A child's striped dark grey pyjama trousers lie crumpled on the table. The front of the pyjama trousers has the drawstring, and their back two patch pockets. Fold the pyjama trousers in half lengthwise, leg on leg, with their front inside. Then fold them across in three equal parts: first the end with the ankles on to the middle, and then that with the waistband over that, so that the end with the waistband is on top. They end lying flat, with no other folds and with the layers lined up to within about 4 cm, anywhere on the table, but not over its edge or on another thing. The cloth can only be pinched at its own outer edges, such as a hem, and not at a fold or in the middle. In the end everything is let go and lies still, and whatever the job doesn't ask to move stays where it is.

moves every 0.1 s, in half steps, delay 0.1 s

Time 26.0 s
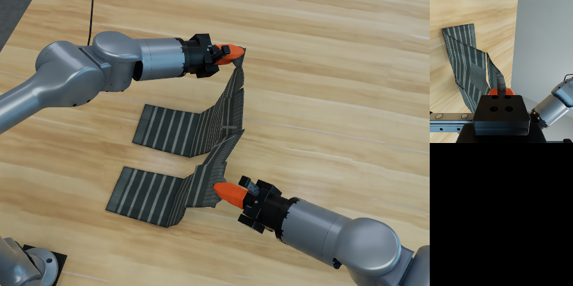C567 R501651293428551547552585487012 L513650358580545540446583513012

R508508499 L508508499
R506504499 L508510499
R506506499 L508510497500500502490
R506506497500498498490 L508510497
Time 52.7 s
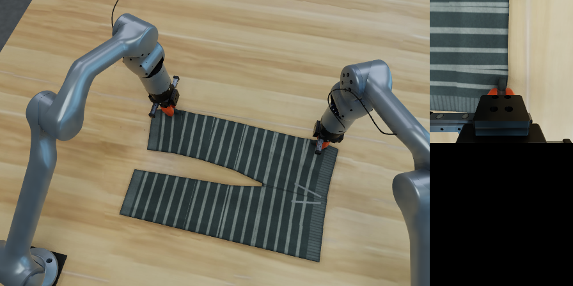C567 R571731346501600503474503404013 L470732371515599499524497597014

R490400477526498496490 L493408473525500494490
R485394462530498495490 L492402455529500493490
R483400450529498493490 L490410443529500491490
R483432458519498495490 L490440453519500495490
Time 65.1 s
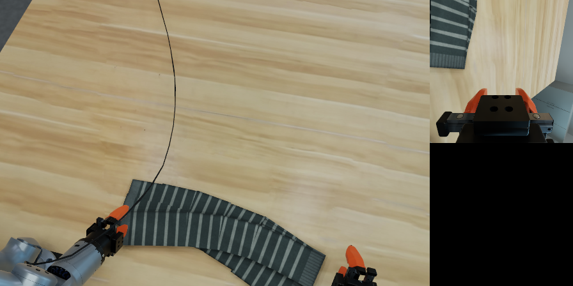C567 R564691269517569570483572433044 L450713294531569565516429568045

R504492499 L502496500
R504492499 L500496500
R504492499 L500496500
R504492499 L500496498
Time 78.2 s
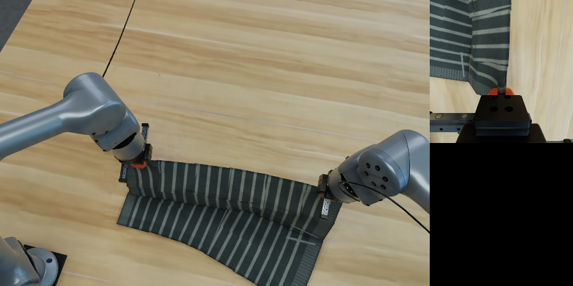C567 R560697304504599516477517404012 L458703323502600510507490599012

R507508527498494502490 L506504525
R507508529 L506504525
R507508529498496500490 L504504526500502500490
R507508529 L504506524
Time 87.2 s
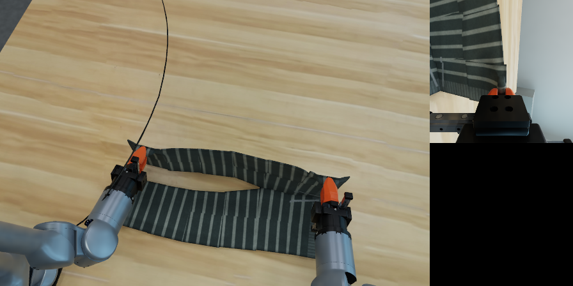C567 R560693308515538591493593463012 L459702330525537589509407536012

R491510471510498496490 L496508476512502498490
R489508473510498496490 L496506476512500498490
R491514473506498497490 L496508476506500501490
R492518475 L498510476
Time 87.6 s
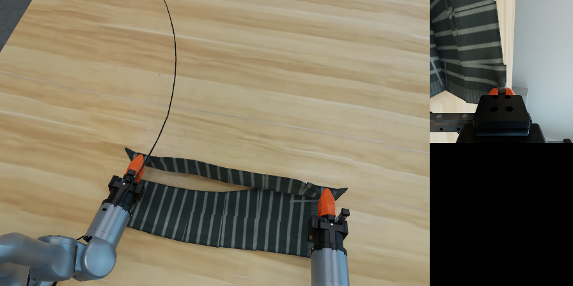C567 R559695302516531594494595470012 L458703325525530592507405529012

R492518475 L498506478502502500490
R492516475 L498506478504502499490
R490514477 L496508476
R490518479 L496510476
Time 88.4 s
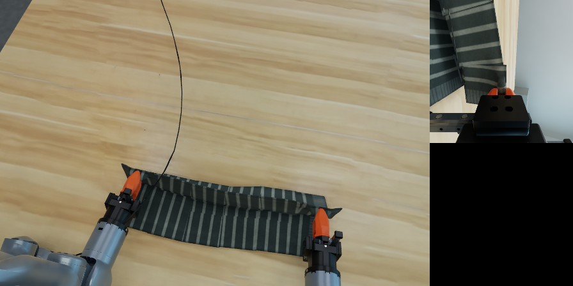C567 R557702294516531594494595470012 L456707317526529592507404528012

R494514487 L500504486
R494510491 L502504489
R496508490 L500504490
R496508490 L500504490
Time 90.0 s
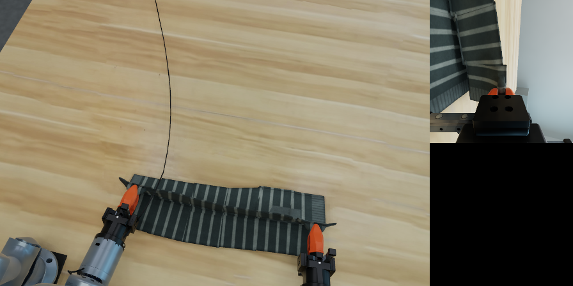C567 R555709287515530594495596471012 L454711310526530592507405530012

R497504496 L501502494
R498502498
hold
hold
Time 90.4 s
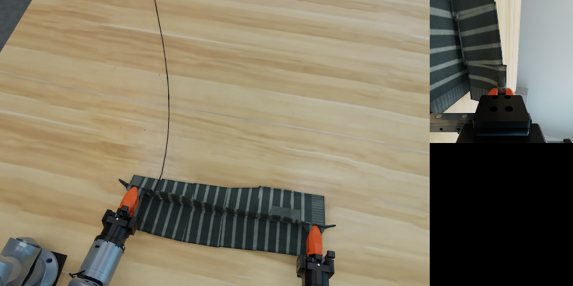C567 R555710286515529594495596471012 L454711309526530592507405530012

hold
R496504490 L498504488
R495510483 L494508479
R493510483 L499508480502502502490
R493510483 L499508480
R493514481 L496512476500500500490
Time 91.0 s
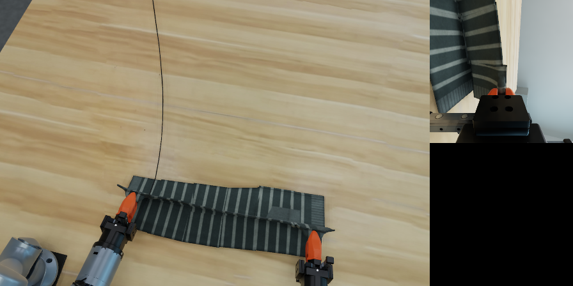C567 R554711284515529595495596472012 L453712306526530592507405529012

R492516479498498500490 L497514472498500502490
R492514479 L497514472
R493512481498500500490 L498510476498500500490
R493514485492500499490 L499512480494500501490
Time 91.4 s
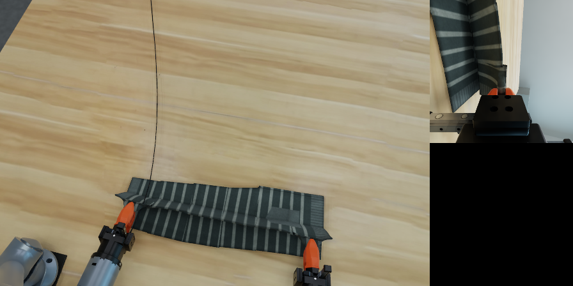C567 R553714280515530594494595471012 L452715301525531592507405530012

R496514487490500502490 L499514482492500503490
R496512489490500504490 L497512482490500502490
R496512489490498502490 L497510484490500502490
R496510490492500501490 L500508486492500501490
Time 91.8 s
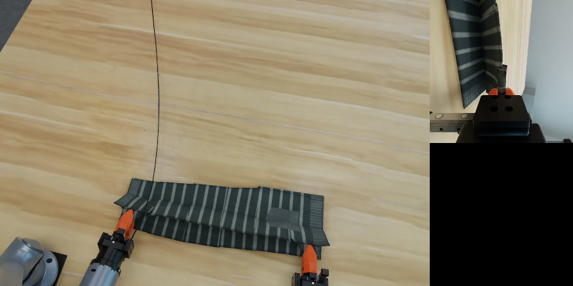C567 R552717277515536592494593464012 L451717297524537590509407536012

R496508490492500501490 L500508488492500501490
R497508492492500503490 L498508490494500501490
R497506494 L501506492494500501490
R499506496496500501490 L501506492494502501490
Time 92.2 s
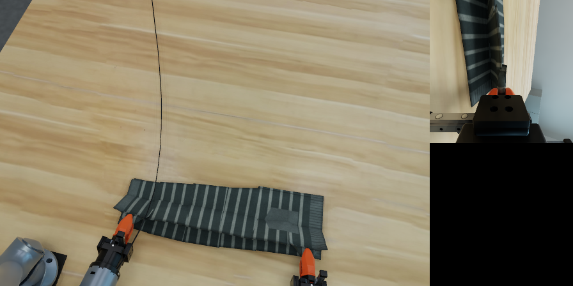C567 R552719275514541590492591459012 L451719295523542588510409540012

R499508496494500501490 L499506492494500499490
R499506496492500501490 L499506494494500501490
R501506496494500501490 L501506494494500501490
R499506496494500501490 L499508494494500501490
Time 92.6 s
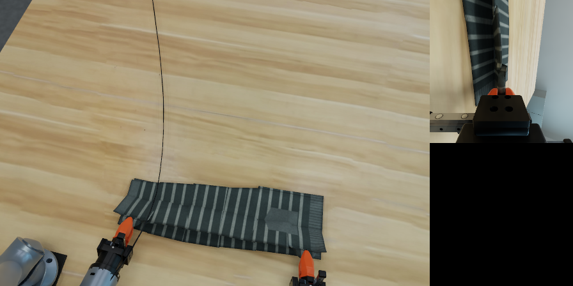C567 R551720274514545588492589456012 L451721293523545586511411544012

R499508496494500501490 L499508494494500501490
R500508498494500503490 L499506494494500501490
R502508498492500501490 L499506494494500501490
R502506498492500501490 L499508494494500501490
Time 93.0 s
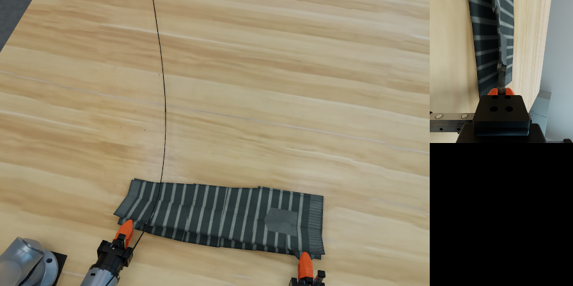C567 R551722274513549586492587452012 L451722292522549584512413548012

R502506498494500501490 L499508494494500501490
R502506498494502501490 L499506494494500501490
R500504498
hold
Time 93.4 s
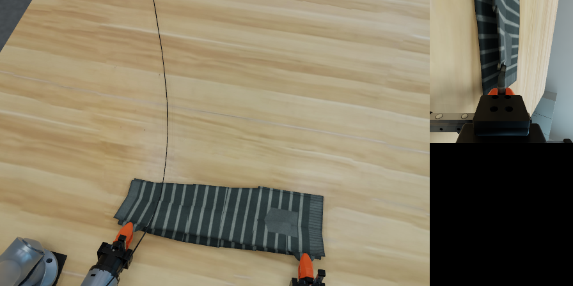C567 R551723273513553584491585448012 L450724291522553582513415551012

hold
hold
hold
R500500500500500500514 L500500500498500500514
R500500500500500500511 L500500500498500500511
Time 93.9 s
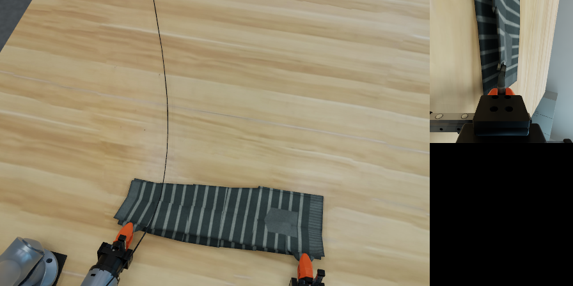C567 R551723273513553584491585448013 L450724291522553582513415551012

R500500500500500500508 L498500502500500500508
hold
hold
hold
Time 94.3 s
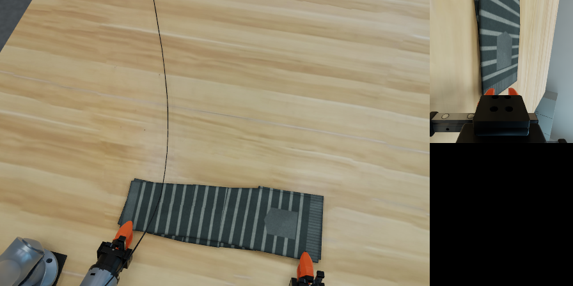C567 R551723273513553584491585448021 L450724291522553582513415552021

R500496500500500500516 L502496498500500500516
R500492498500500500516 L499492496500500500516
R499484494500500500517 L499490496500500498517
R498476490500498500509 L499490496500500498509
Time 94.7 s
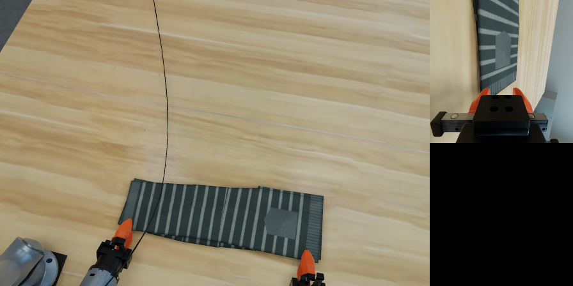C567 R551722273514553584491585448038 L450723291522553582513415552038

R496472489500498502505 L499490494500500500505
R496472489 L499490494
R496474489 L501490494
R496476490 L501492496
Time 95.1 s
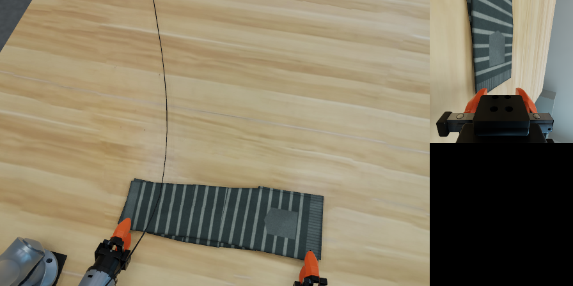C567 R551717271514553584491585448045 L450721290522553582513415551045

R499476494 L499492496
R502474498 L497490494
R504472497 L499490494
R504470497 L501490494
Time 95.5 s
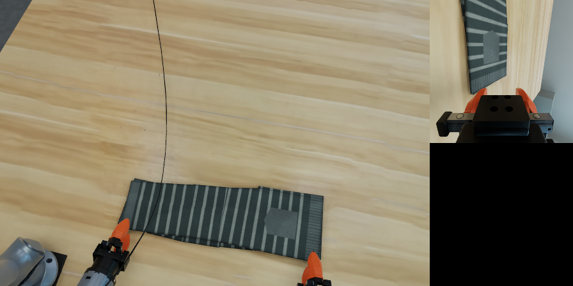C567 R552711270513553584491585448045 L450719289522553582513415551045

R504472499 L499490494
R504476499 L499492496
R506476501 L499492496
R507474503 L499490496
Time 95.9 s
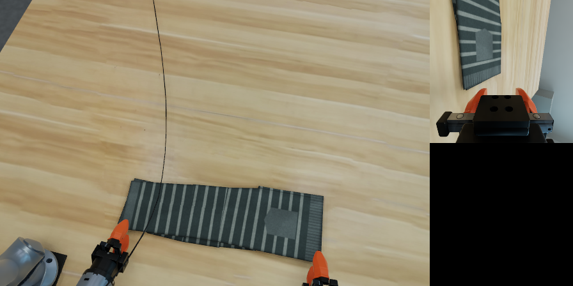C567 R553706270513553584491585448045 L450717288522553582513415551045

R509474505 L499490494
R509476507 L499492494
R509478507 L499492496
R507480505 L499492496
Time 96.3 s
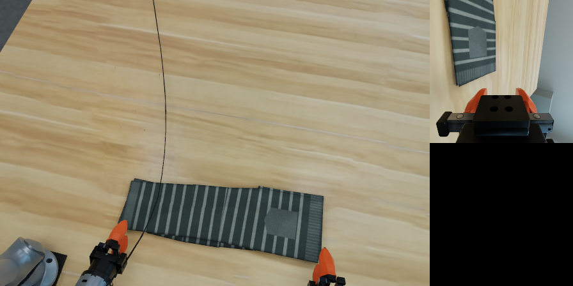C567 R555701271513553584491585448045 L449715288522553582513415551045

R505482505 L499494496
R505484505 L499496496
R507486505 L499494496
R505486503 L499494496
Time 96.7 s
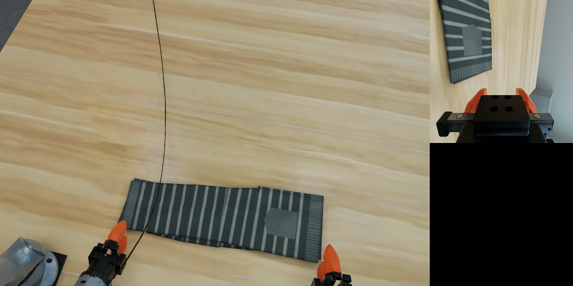C567 R556698272513553584491585448045 L449714287522553582513415551045

R505486503 L500496498
R505488503 L500496498
R505490503 L500496498
R503490504 L500496498
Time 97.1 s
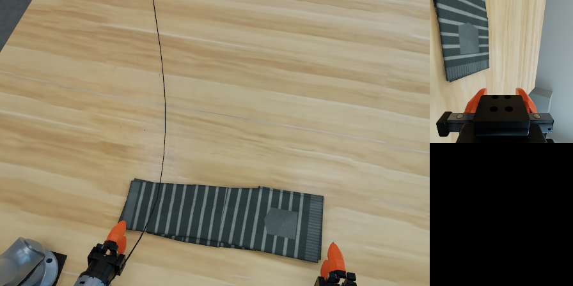C567 R558695272513553584491585448045 L449713287522553582513415551045

R503490504
R503490504 L500498498
R503492504 L499496496
R503492504 L499496496
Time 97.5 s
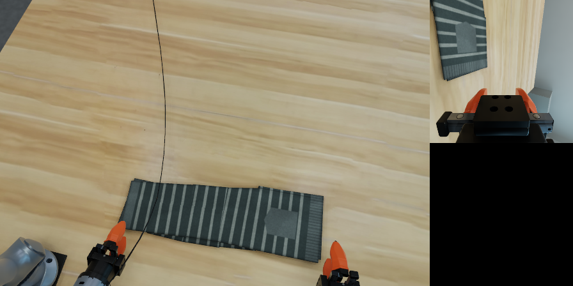C567 R558694273513553584491585448045 L449712287522553582513415551045

R505490503
R504490501 L500498498
R502490502 L500496498
R503490504 L500496498
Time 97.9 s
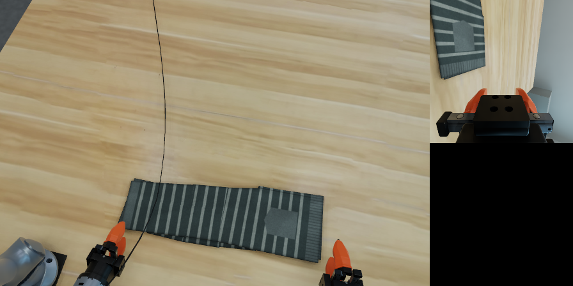C567 R559692273513553584491585448045 L449711286522553582513415551045

R503492504 L498496498
R502496502
hold
hold
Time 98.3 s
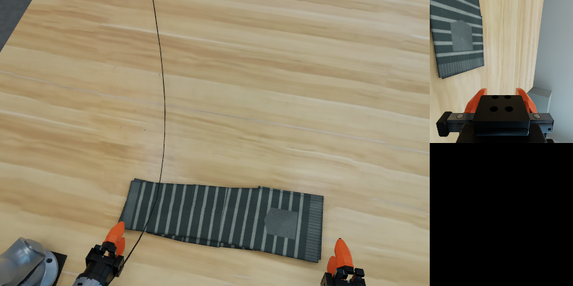C567 R560691273513553584491585448045 L449711286522553582513415551045

hold
L500502502497498496500
L501510506494490487500
L501518516489478473500
L500524524486468464500
L499528531482460454500
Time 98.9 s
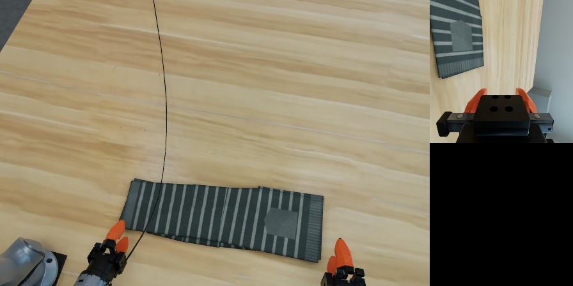C567 R559691273513553584491585448045 L449714287521555581494418557045

L498532535481454446500
L496530537480450441500
L495528541481446438500
L495526543481444438500
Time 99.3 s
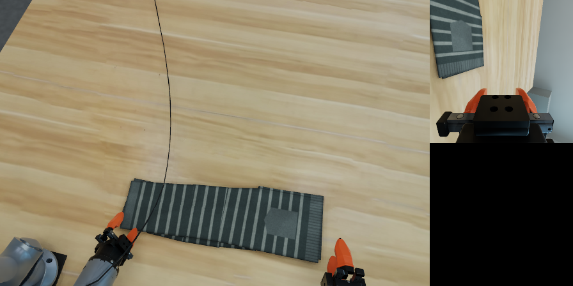C567 R559691274513553584491585448045 L450721294517560578443441557045

L493522542484446440500
L491516540488450443500
L490512538489454449500
L491508532491462459500
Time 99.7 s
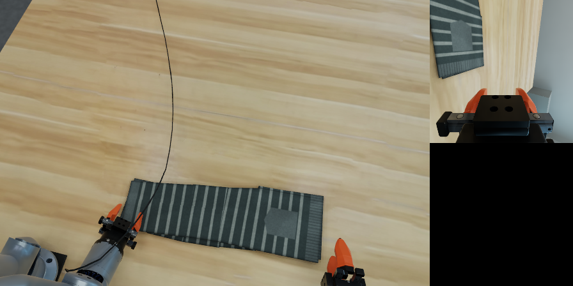C567 R559691274513553584491585448045 L449725301515562577408480533045

L492506526495472468500
L494504515499484482500
L495500507499492494500
hold
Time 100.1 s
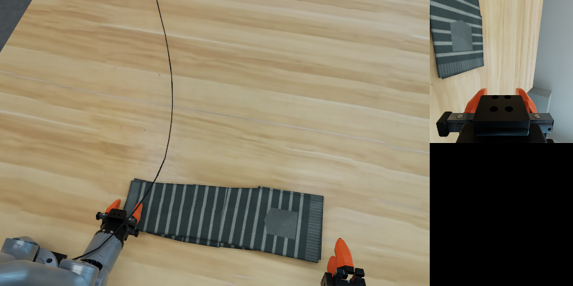C567 R559691274513553584491585448045 L448726305513562578401500517045

hold
hold
hold
L498504500
L496506501
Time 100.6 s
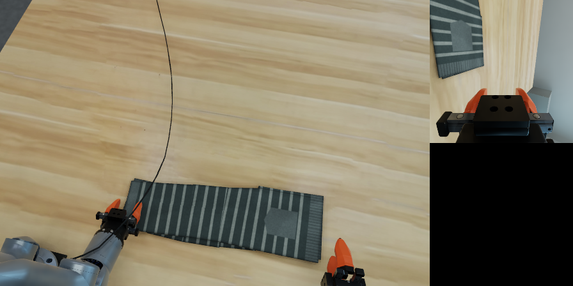C567 R559691274513553584491585448045 L448726306513562578401500516045

L494508501
L494510501
L494510501
L494508501500498500500
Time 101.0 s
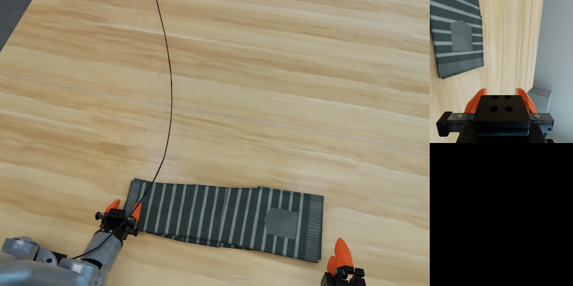C567 R559691274513553584491585448045 L448727306513562578401501516045

L494508501
L494508499
L494508499
L496508501
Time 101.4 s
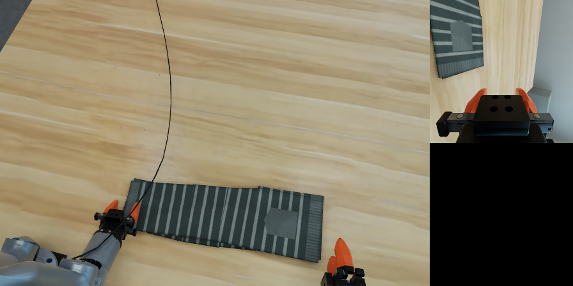C567 R559691274513553584491585448045 L446729306512562578401501515045

L494508501
L492510501
L494510501
L494508501
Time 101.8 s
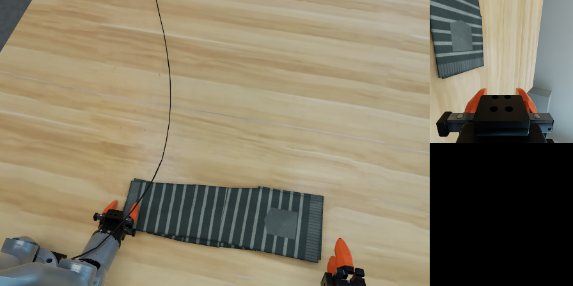C567 R559691274513553584491585448045 L445731306512562578401501515045

L496508501
L498510500
L498510500
L498508500
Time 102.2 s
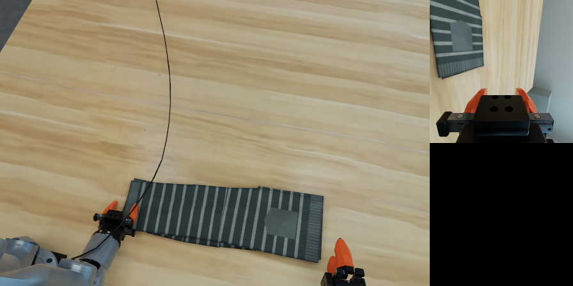C567 R559691274513553584491585448045 L445732306512562578401501515045

L498508500
L500508500
L500500500
L500500500500500500500
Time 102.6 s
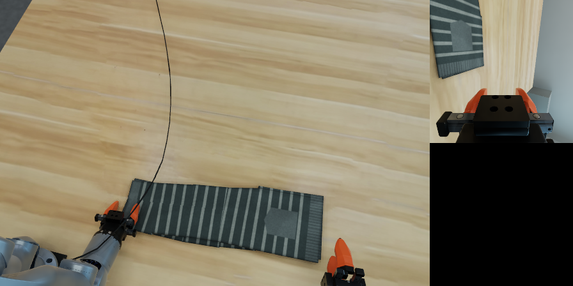C567 R559691274513553584491585448045 L445733306513561578401502515045

hold
hold
L500502500500500500460
L500502500500500500460
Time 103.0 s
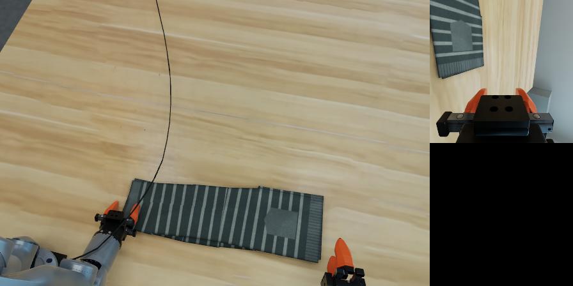C567 R559691274513553584491585448045 L446733306513562578401502515038

L496502501500500502469
L502502498498500500485
L504502497498500500488
L504502497500500500488
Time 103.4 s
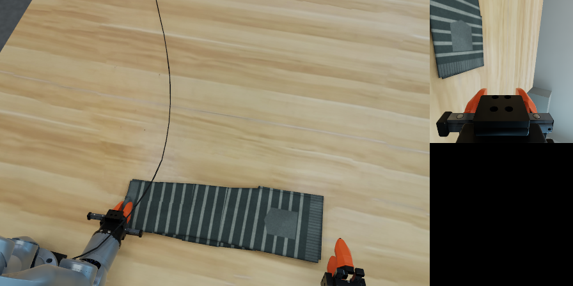C567 R559691274513553584491585448045 L445733306513561578401502515012

L500502498500500500489
hold
hold
hold
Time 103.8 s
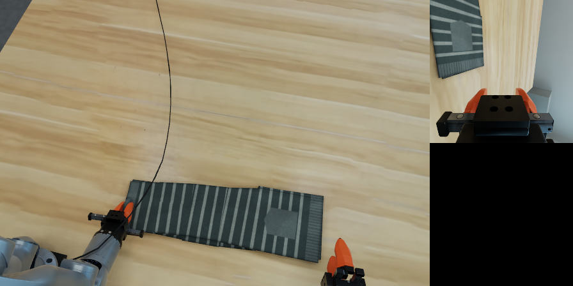C567 R559691274513553584491585448045 L446733306513561578401502514012

hold
L491496508501502504490
L484492515501504508490
L479490520502504510490
L483490517501502508490
L483490519501502506490
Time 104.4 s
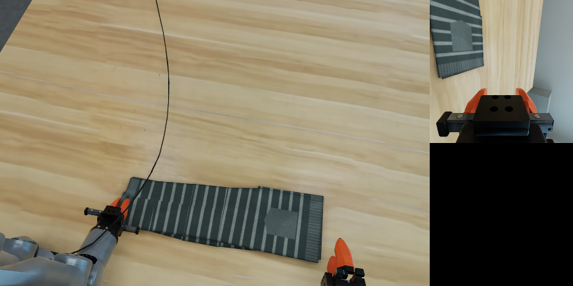C567 R559691274513553584491585448045 L443732309511561578402496517012

L481488519501504508490
L479488520501502508490
L481488519501502508490
L479486522501502508490
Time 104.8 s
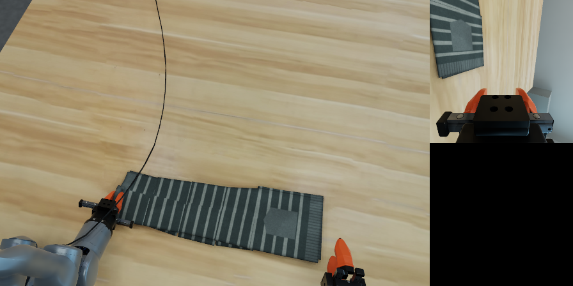C567 R559691274513553584491585448045 L439729313510561578402490520012

L479486522501502508490
L481488519501502508490
L481488519501502508490
L481488519503504508490
